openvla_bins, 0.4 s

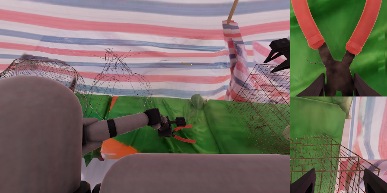R 544 -134 508, -20 47 86, -4 -88 47, 53. L 131 207 656, 42 63 66, 2 72 -70, 31. Base. Camera 735, 1 -69 -72

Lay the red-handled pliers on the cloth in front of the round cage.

128 128 128 128 128 128 151 94 138 119 127 128 130 0 128 128 128
